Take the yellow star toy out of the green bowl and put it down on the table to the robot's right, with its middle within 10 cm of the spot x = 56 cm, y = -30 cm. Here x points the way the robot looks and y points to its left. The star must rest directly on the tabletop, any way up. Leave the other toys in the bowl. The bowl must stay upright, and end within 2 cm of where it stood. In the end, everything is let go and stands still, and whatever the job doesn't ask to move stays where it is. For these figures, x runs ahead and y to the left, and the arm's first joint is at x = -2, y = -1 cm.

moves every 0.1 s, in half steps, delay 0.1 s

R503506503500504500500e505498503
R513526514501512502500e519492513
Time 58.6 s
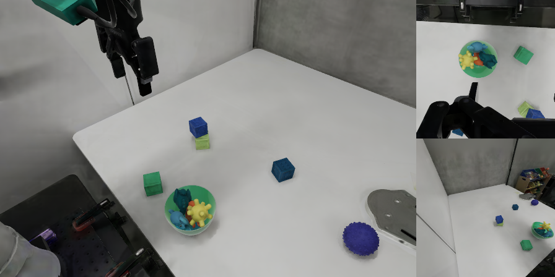C543 R468568355495600496431499573088e386482276

R528554528505526503500e540484531
R545592541509542506500e566478550
R558628548510558509500e592474569
R569660545507572512500e613474589
R573684536505586512500e630480604
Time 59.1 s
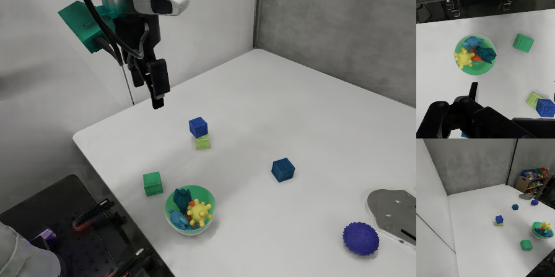C543 R474580360493600502447495585088e394480282

R575700522501594511500e640492613
R572710500498600508500e645506618
R569712474493602504500e643520620
R560704452490602499500e635532618
R553690431486598496500e625542609
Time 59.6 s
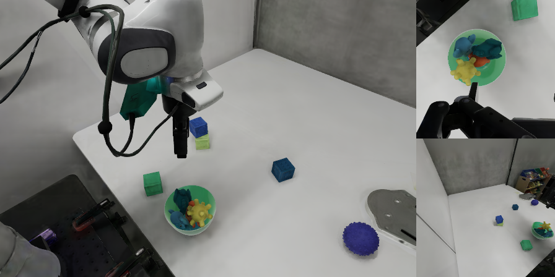C543 R487617360492599507504493600088e417479300

R546668419486588492500e609548598
R536638418486576490500e590548583
R527606428488560491500e567544567
R517570451492544492500e544532546
R511536474495526495500e522518528
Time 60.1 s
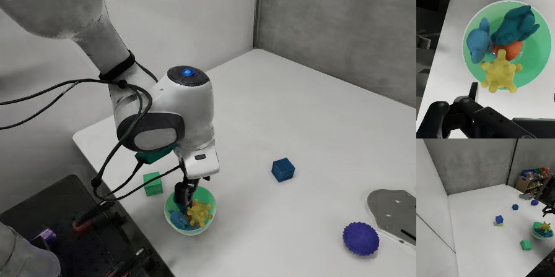C543 R494645345498600502551500586088e435486316

R506514491497514495500
R504500499499508498500
R503496503501506498500
R504496501
R504496501
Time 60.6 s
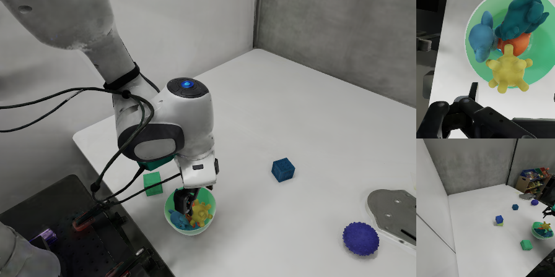C543 R495648343499600500556501583088e438488319

R504496501
R501498502
hold
hold
hold
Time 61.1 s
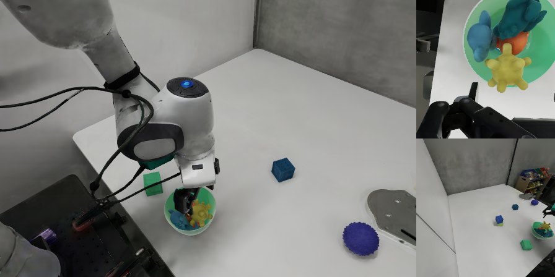C543 R495648343500600500558500581088e438489319

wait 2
R505518497499502498500e516510508
R507562496499506498500e555540527
R503608497498510499500e596570535
R494624498499512502500e610582537
R496602501499508504500e592570528
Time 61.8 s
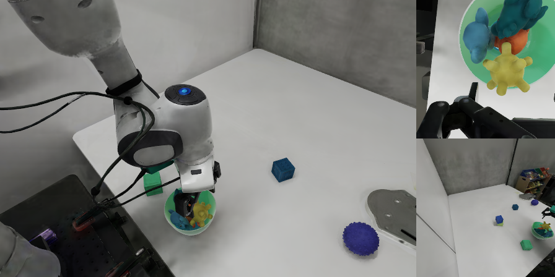C543 R496654342502600500561499579088e441491321

R500568506
R505536512
R507516512
R505508512
R503506505
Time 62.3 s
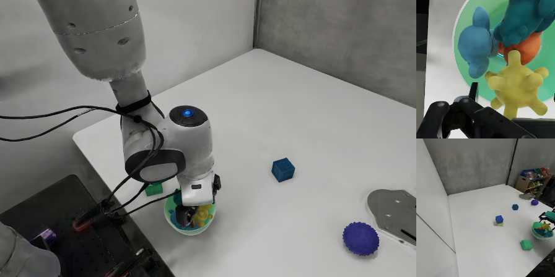C543 R495663342501600499563500578088e451499324

R500506500
R498506499
R496504499
hold
hold
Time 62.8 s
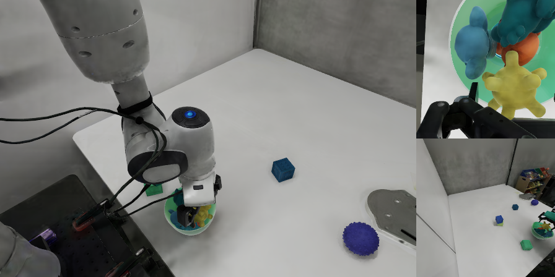C543 R495664343500600500563500578088e452499324

hold
hold
R500498500500500500460
R500498500500500500460
R500496500500500500460
R500496500500500500460
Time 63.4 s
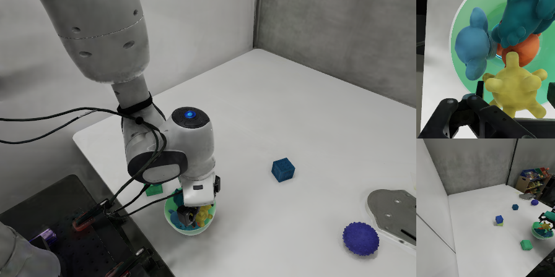C543 R495664343500600500563500578071e452499324

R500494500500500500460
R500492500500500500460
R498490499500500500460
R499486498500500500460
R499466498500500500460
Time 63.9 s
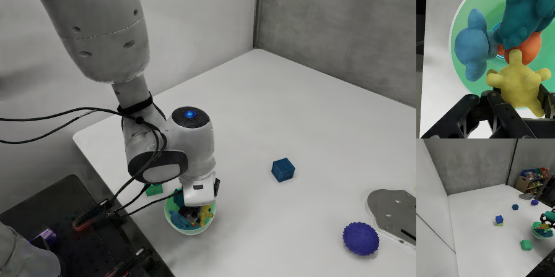C543 R496664343500600500563500578042e452499324

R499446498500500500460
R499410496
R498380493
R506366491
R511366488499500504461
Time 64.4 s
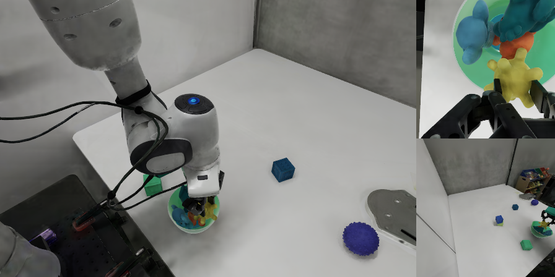C543 R499655344501600500563499578035e446494321

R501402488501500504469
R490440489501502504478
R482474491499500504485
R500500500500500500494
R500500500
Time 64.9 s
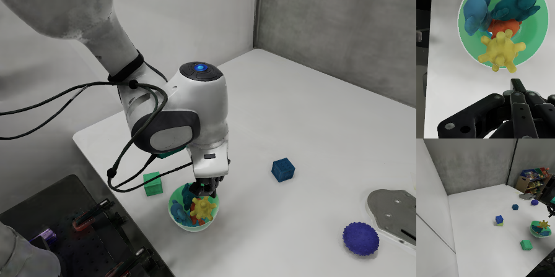C543 R503641343502600501563498578000e436486314

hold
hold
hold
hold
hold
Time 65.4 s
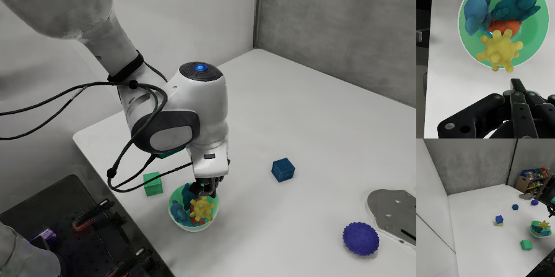C543 R503641343502600501563499578000e436486314

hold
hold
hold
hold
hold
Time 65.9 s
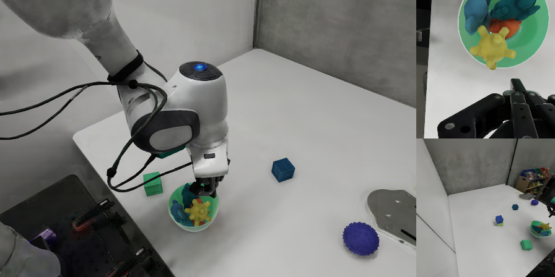C543 R503641343502600500563499578000e436486314

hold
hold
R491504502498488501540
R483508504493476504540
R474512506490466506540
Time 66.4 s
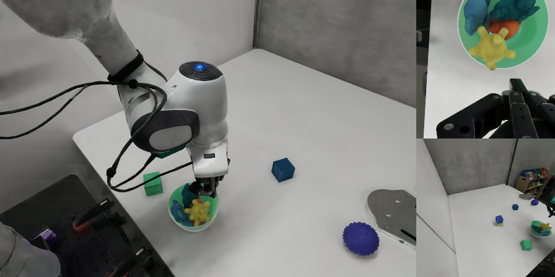C543 R503641344502600501562499579007e436486314

R470516505488460507540
R469518500486458507540
R469520498485456509540
R478514496488468507540
R483514494488472505540
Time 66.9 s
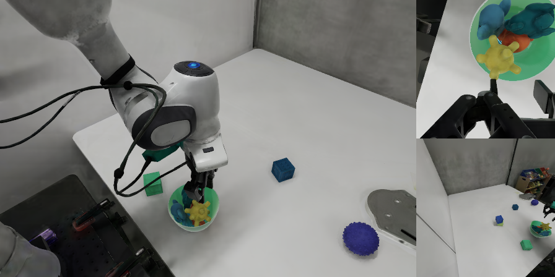C543 R498644346500600495542505590052e436487316

R487514495490472506531
R487514493490472506522
R489516493488472505513
R492518492488472505500
R494520492488472505500
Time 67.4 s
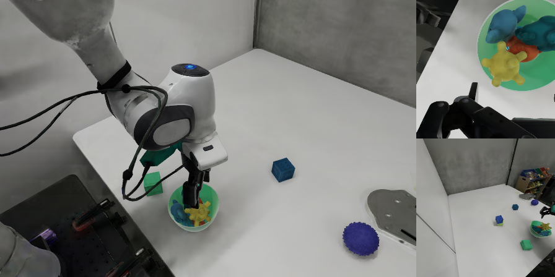C543 R495646346499600490528510596088e437488318

R496516493490478506500
R500512492493484504500
R500506492493490504500
R500502492495492503500
R500500494495494503500
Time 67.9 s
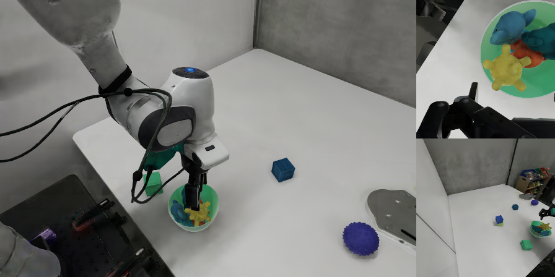C543 R495649346498599487519513597088e439490321

R500498494496494501500
R500498494
R500500494
R499500496
hold
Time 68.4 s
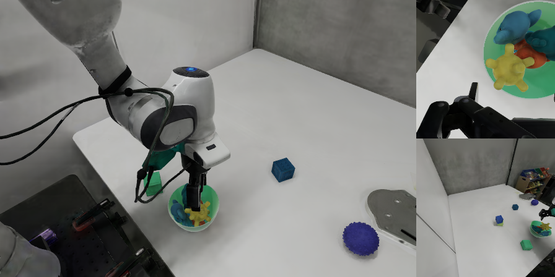C543 R495649345498599485515515598088e439490321

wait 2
R499520498
R500540494
R500540494
R503548497
R506546500
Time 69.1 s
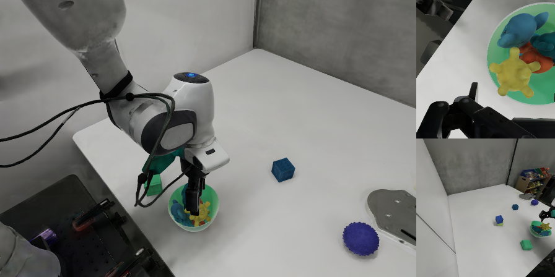C543 R494652343497599484515516598088e441491322

R506544502
R506540502
R505536503
R506526508504504499500
R506524510504504499500
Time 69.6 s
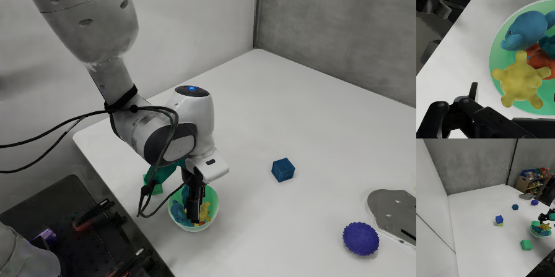C543 R494658342497598483515517597088e444495326

R505522512507504498500
R501524511507504498500
R499526510507504498500
R499520510506502500500
R501514513506502500500
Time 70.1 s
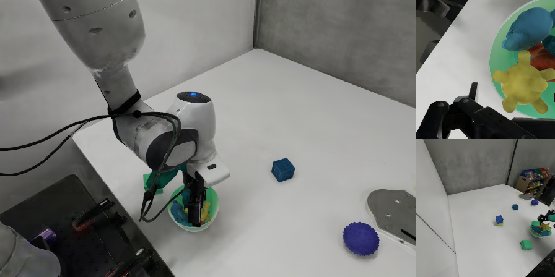C543 R494661341497598483515517597088e447497327

R503510513507504498500
R503506513507502498500
R501506513507502498500
R500506508
R499504504
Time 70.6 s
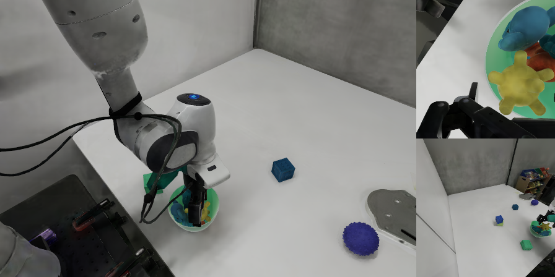C543 R494663342497599484516516597088e448498328

hold
hold
hold
hold
hold
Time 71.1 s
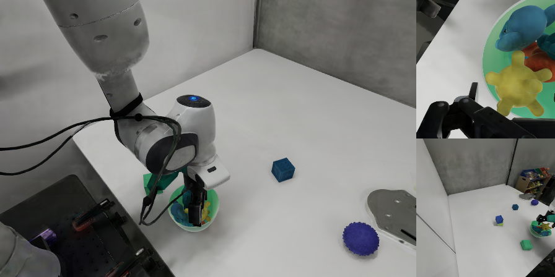C543 R495663343498599486516514598088e448499328

hold
R494498498500500500488
R492498498500500500488
R492498498500500500476
R492496500500500500486
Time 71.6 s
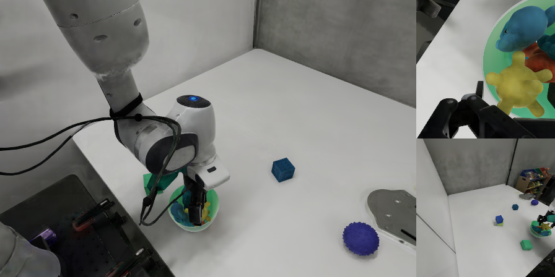C543 R494663343498599486516515598075e448499328

R494496500500500500460
R494496500500502500460
R496496499500502500460
R496496499500500500460
R494496498498500499460
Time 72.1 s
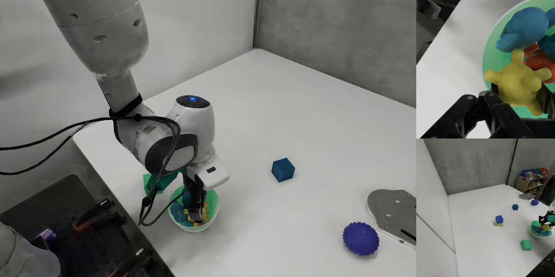C543 R494663343497599486516514598043e448499328

R496496499498500499461
R496496501500500500461
R498496499500500500461
R498496499
R500496500
R500496500
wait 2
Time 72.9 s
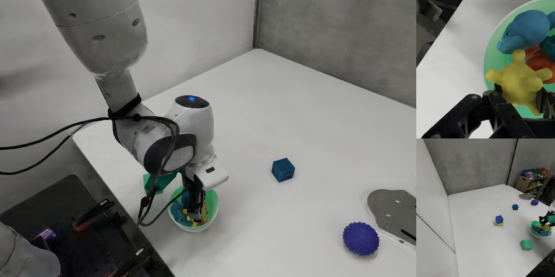C543 R493663342497599486516515598039e448498328

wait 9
R500492500
R500486500
R500472500
R499460498
R499444498502500499490
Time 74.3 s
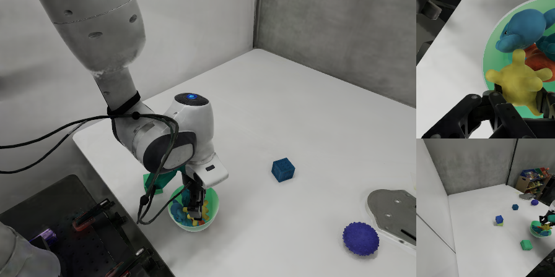C543 R494661343498599486516514598039e447497326

R497432497509500498490
R498422493513500499490
R501414490516500500490
R507412489518500501490
R511410490521498499490
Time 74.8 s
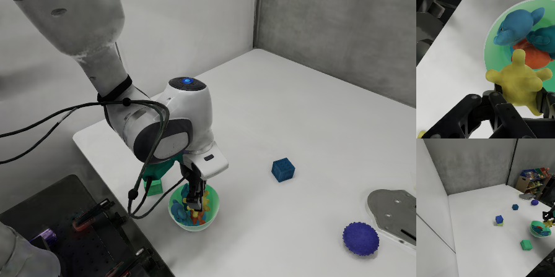C543 R495650344500600492517508598039e440490319

R506436493515498500490
R499462496510498501490
R493484496
R492496498
R496502499
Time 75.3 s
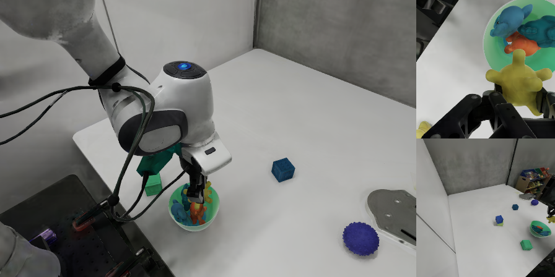C543 R496640343501600500517500598039e434484310

hold
hold
hold
hold
hold
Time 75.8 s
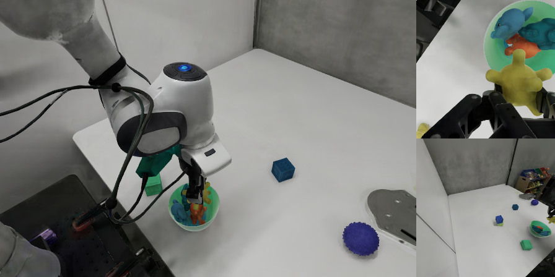C543 R496640343500600500517499599039e434484310

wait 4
R510500503e505502503
R533504507e520510509
R568512509e543522519
R609524512498500499490e571540531
R643542512e601560541
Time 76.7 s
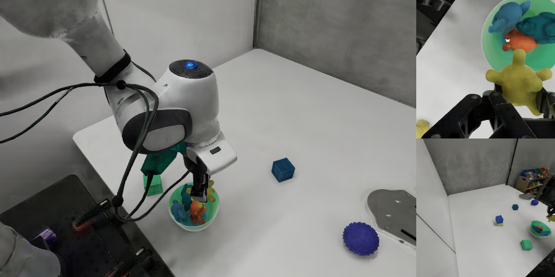C543 R500639343501600501517499599039e436485310

R671562511e624582547
R688582507e643602545
R696598501495498503490e651622539
R696610493e649636530
R687616487e641646520
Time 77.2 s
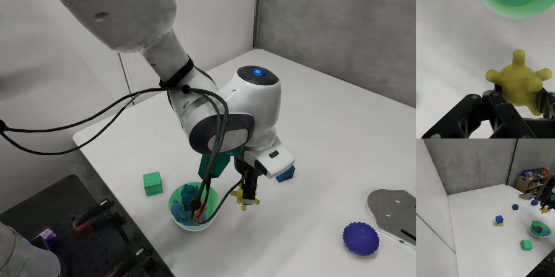C543 R530645343501600500517499599039e453497315

R673618479e627648510
R653614476499498502490e611644502
R631604474e592632495
R604588480e572614494
R573566488e550586497
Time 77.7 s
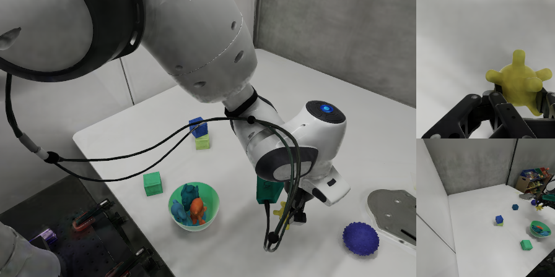C543 R557661337500600500517500599039e472516315

R546546499e531558500
R526530505
R513520505
R507516504
R506516500
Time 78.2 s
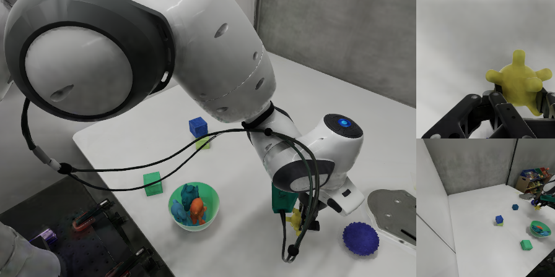C543 R563666337500600501517499599039e477525314

R504516499
R503512497
R503508497
hold
hold
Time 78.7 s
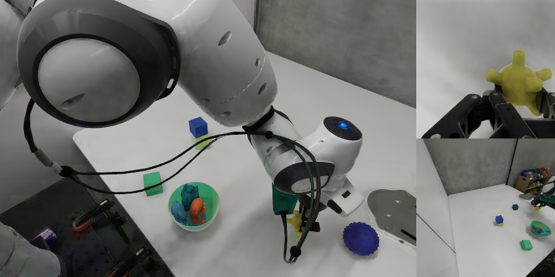C543 R564669337499600500516500599039e477527314

hold
hold
hold
hold
hold
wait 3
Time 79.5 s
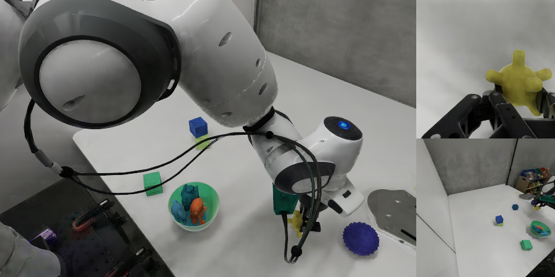C543 R564669337500600500516500599039e478527314

R498516499e505510497
R498552499e517536490
R498570499e524550488
R501564504e521548489
R508544508
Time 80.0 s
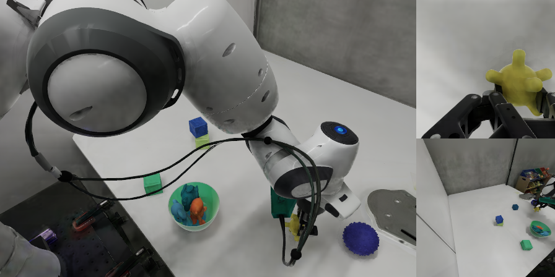C543 R563673335499600498516502599039e479529314

R513522512
R515508514
R513504514
R510504511
R506506508
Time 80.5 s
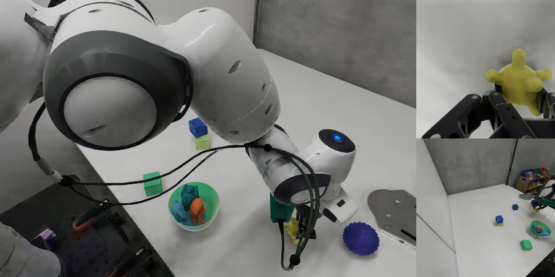C543 R563676336499600499516501599039e480532313

R505508503
R502506501
hold
hold
hold
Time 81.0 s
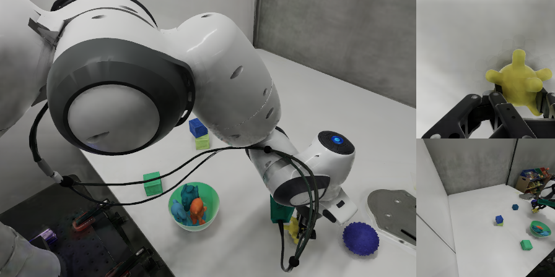C543 R564677337500600500516500599039e481533313

hold
R500500500500500500540
R500500500500500500540
R500500500500500500540
R498498499500500500540
R498476499500500500532
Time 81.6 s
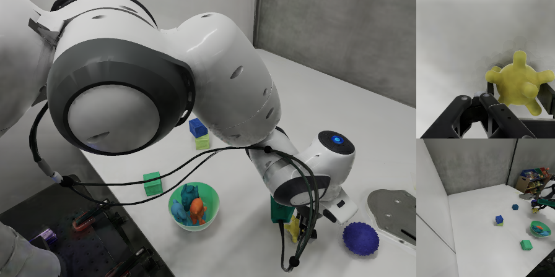C543 R564677337500600500516500599059e480533313

R498454499500500500524
R498412499499500502514
R494376498499500502505
R483352495
R470342494498500506500
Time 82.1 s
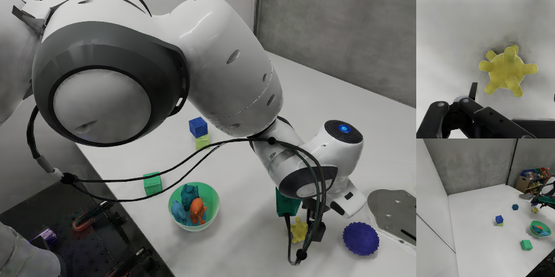C543 R568668338503600501516499599088e479529312

R461382492498500508500
R457426491498500508500
R455468490498500508500
R459490489498500508500
R463496490498500506500
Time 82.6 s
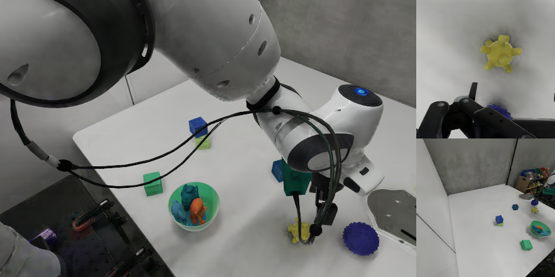C543 R568652338502600500516499599088e474518311

R469492492
R475488493
R483486495
R490488499
R496494501
